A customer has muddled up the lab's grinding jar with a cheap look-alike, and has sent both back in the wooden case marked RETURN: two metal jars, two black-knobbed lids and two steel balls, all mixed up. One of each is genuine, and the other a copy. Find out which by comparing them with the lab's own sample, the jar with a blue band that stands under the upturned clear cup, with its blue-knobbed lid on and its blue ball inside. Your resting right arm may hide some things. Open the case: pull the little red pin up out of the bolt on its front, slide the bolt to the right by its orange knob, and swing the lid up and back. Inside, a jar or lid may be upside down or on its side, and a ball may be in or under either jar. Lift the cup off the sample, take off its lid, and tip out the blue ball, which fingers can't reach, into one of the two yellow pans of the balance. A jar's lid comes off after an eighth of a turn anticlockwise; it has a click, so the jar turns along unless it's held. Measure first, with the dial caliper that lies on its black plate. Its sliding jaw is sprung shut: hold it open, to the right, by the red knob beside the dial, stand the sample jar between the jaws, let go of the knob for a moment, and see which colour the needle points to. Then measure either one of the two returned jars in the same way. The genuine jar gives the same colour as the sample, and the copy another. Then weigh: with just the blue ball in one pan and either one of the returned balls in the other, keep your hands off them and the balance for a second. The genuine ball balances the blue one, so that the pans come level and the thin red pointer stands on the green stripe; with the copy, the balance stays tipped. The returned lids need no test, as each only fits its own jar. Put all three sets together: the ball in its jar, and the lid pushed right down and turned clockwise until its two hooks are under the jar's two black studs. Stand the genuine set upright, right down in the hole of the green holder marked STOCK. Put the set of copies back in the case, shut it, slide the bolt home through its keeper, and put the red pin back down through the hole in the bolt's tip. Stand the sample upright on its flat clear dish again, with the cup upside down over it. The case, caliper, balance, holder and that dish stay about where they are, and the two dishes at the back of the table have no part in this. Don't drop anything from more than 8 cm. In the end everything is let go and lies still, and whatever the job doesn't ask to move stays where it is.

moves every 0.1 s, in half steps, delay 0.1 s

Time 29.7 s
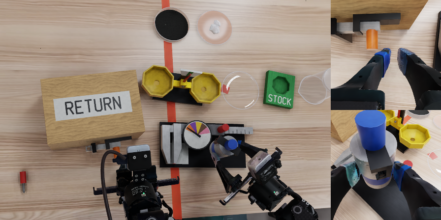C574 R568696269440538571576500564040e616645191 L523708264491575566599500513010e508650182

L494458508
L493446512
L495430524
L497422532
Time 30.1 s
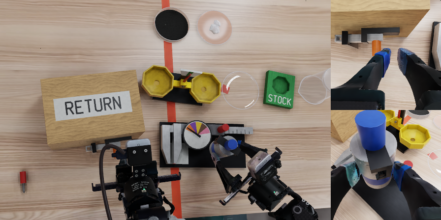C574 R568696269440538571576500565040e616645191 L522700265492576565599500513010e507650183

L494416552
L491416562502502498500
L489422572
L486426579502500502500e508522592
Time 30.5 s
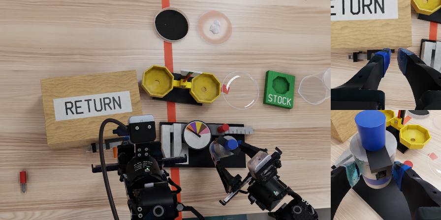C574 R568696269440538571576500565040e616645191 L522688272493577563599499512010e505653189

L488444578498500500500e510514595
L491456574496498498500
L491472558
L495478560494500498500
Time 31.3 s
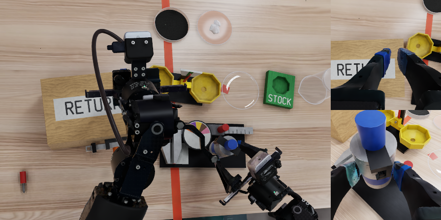C574 R568696269440538571576500565040e616645191 L518672301493581558599499512010e506653224

L492502552488500499500
L494506548488500499500
L498512552486500497500
L496510548488500497500e496462552
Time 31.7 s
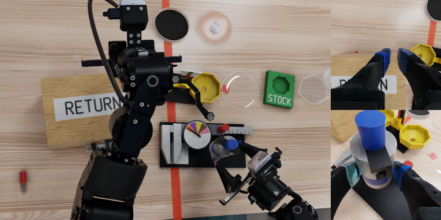C574 R568696269440538571576500565040e616645191 L516674312493586550599501512010e506648236

L498510536490500498500e490466542
L493508516494500502520
L494502504498498500520
L498500500500500500512
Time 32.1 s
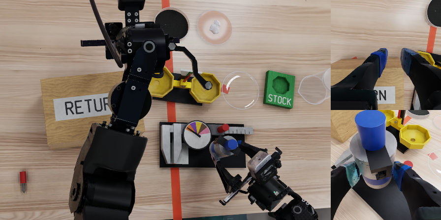C574 R568696269440538571576500565040e616645191 L516675318494589545599500512023e506642243

hold
hold
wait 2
L502484496
L502468490
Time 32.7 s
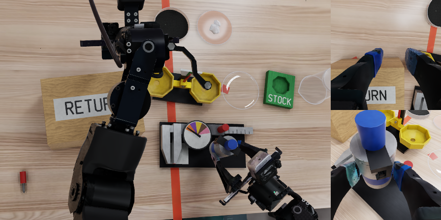C574 R568696269440538571576500565040e616645191 L515675317494589545599500512030e505643243

L503466468
L506474448
L493504436502506500540e460526450
L479522437506512500540e447528433
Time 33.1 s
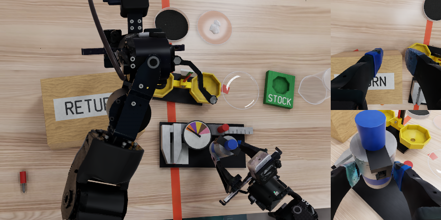C574 R568696269440538571576500565040e616645191 L516669311496589546599499511036e502645239

L467530438508512502540
L473530437508514500529
L473526437508516500516
L473524441508514500506
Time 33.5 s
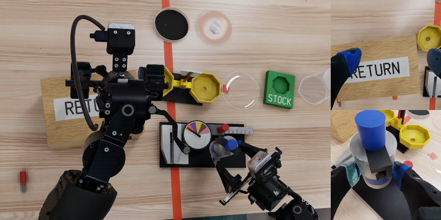C574 R568696269440538571576500565040e616645191 L511675299499586551600500501087e493649226

L482516461504508500500e464496448
L485514469504506500500e468490460
L485510471506506500500
L488518465500506500500
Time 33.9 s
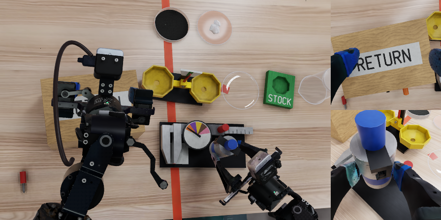C574 R568696269440538571576500565040e616645191 L507678291503583555600500495090e486649214

L489510475502506500500
L491508480
L493506482502504500500
L493504486
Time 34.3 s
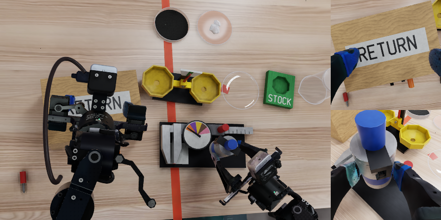C574 R568696269440538571576500565040e616645191 L505680286505583556600500492090e484648208

L493506486502504500500
L493506486
L495506486502504500500
L496502492
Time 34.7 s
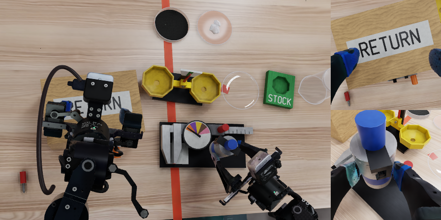C574 R568696269440538571576500565040e616645191 L504682284506582557599500489090e483647204

L498500496
hold
hold
L515500473504494500460
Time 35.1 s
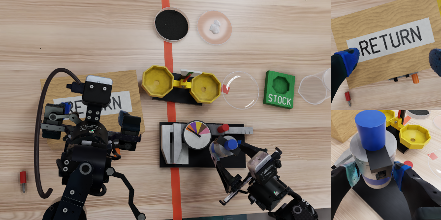C574 R568696269440538571576500565040e616645191 L503682283507582557599500489090e482647203

L530500447506488500460
L534504448504490498460
L534516454506490498474
L532530451510484500487
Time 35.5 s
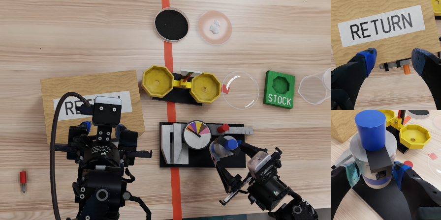C574 R568696269440538571576500565040e616645191 L507682276504580560600500494046e484647196

L532534451504488498500
L526542459502490498500
L517544469506488500500e554502452
L520552463502490498500e558502453
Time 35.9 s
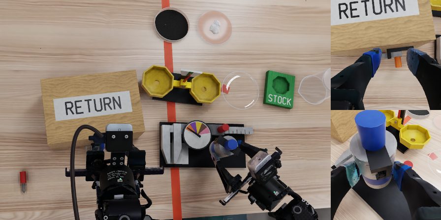C574 R568696269440538571576500565040e616645191 L512687269497575566600500503033e490647186

L513534475500494498500
L503526482500494502500
L507524486502494502500
L509530480500494500500
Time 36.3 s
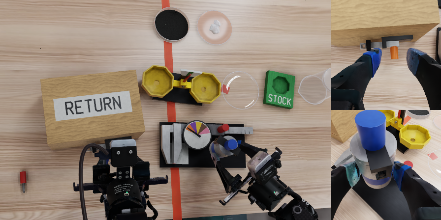C574 R568696269440538571576500565040e616645191 L515694265494573568600500509033e498647180

L507524482500494500500e533498482
L505520484e533498484
L505516488500496500500
L500516490
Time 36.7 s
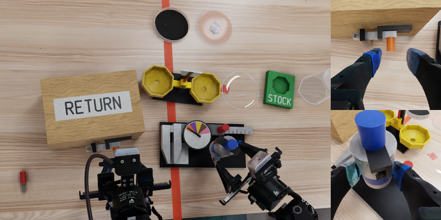C574 R568696269440538571576500565040e616645191 L517698262492572568599499512033e503646177

L503516488500496500500
L505516488
L504512492
L500508494
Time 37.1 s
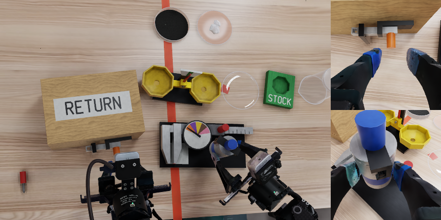C574 R568696269440538571576500565040e616645191 L517700261491572569599499514033e505646177

L500504496
L500502496
L500502496
L500502496
hold
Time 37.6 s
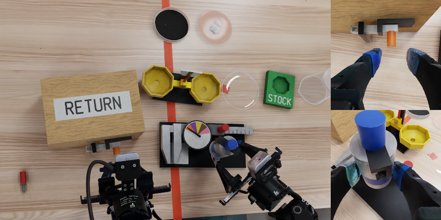C574 R568696269440538571576500565040e616645191 L517701261491572569599499514033e505646177

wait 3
L498512508502498500500
L495522514
L495520512
L495510518
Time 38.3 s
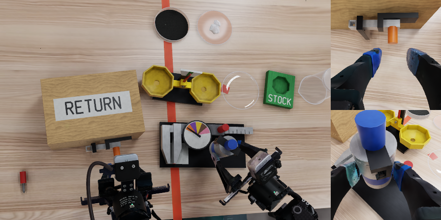C574 R568696269440538571576500565040e616645191 L517704260490572568599500515033e506647177

L499510518
L499508518
L499508516
L499506516
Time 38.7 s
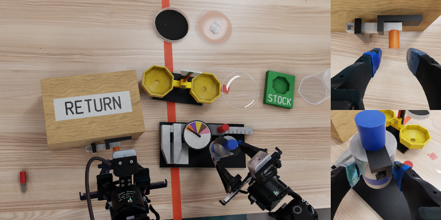C574 R568696269440538571576500565040e616645191 L516706263489572568599500515033e506648180

L499508516
L499508516
L499504512500500500476e491506514
L500498510500500500476e490504510
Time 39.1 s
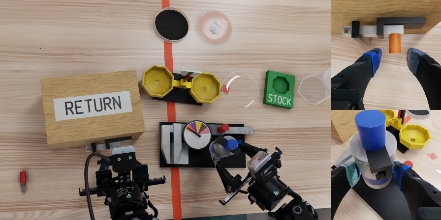C574 R568696269440538571576500565040e616645191 L516708264489572568599500515028e506650181

L500496508502502500487
L500498504
L500498504
L500498504
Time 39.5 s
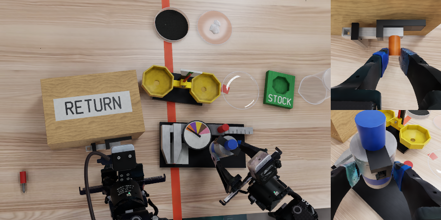C574 R568696269440538571576500565040e616645191 L516708265489572568599500516014e506650182

L498498504500500500505
L498498504
L500498504
L500498504
L500498504
L500498504
L500498504
L500498504
L512498505
L520498505
L524500505
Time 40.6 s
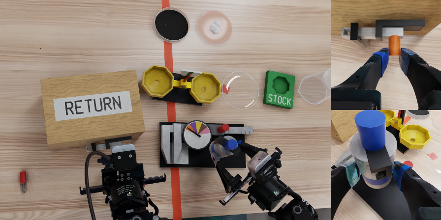C574 R568696269440538571576500565040e616645191 L516708265489572568599500516014e506650182

L516500503
L516500501
L518500501
L522502501
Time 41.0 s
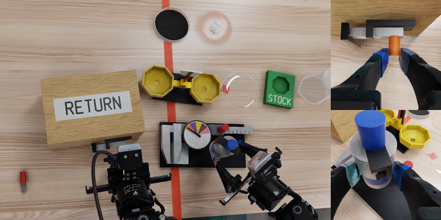C574 R568696269440538571576500565040e616645191 L519708266489572568599500516014e507650183

L520502501
L520502499500502500500
L514502499
L508502498
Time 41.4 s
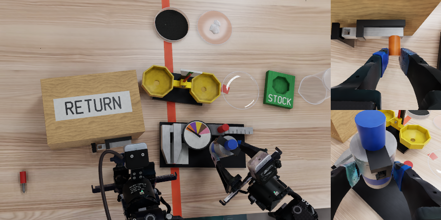C574 R568696269440538571576500565040e616645191 L522708266489572569599500516014e509651184

L506502496
L506502496
L506502498
L506502498
L506502496
L504502498
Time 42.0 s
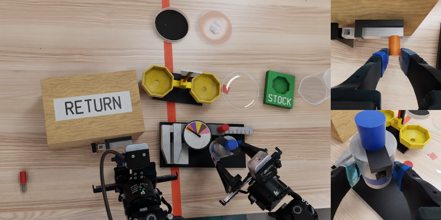C574 R568696269440538571576500565040e616645191 L522708266489572569599500516014e509651184

L504500498
L504500498
L504500500
L504500500
L504500498
L504500498
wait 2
L500488502
L498478504
L495458512
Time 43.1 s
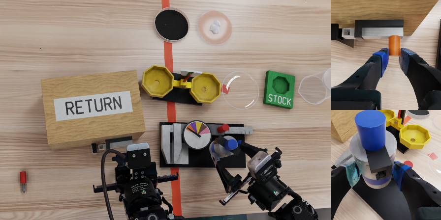C574 R568696269440538571576500565040e616645191 L522708266489572568599501516014e509651184

L493442516
L489422531506500500500
L486412541508500500500
L483408557508498502500
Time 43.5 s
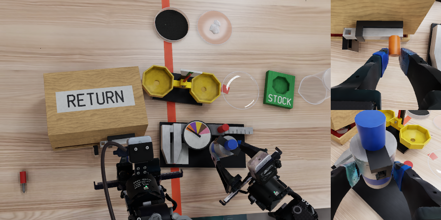C574 R568696269440538571576500565040e616645191 L523701266491576565599499515014e507651184

L481404573508498502500e505522556
L478406589508498502500e508524578
L476410595508496502500
L472424595508496502490
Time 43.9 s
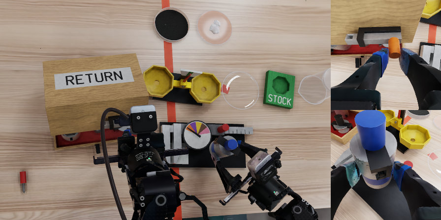C574 R568696269440538571576500565040e616645191 L522687275493579561599499513014e507654194

L472440589506496502490
L476454575504496502504
L476464575502494500500
L476472581498496500500e486482587
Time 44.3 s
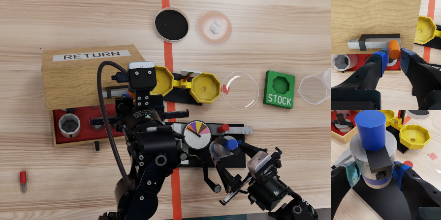C574 R568696269440538571576500565040e616645191 L520676291493580559599500512014e508656214

L477478571496494500500e480478579
L477488569492494500500
L476496575490496500500
L479498557492496500500
